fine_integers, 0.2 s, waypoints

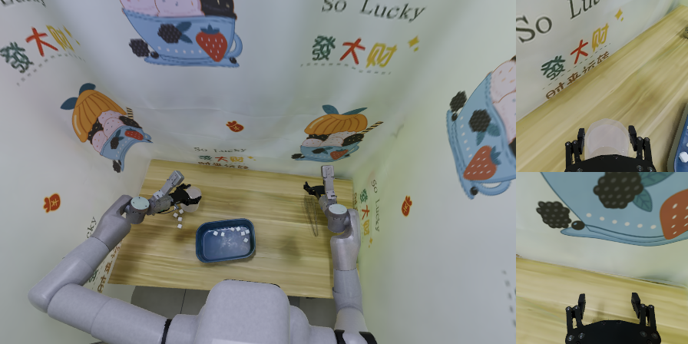R 563 -228 142, 79 14 -60, 17 -99 -1, 70. L 499 293 130, 57 -53 -63, -69 -73 -1, 68. Camera 74 -11 1181, 46 3 -89, 6 -100 0
56288,-22766,14181,-27311,-2228,-13617,7000,49895,29257,13013,24047,-9617,11443,6768

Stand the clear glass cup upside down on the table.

56288,-22766,14181,-27311,-2228,-13617,7000,47128,30580,13298,22913,-8686,13303,2754
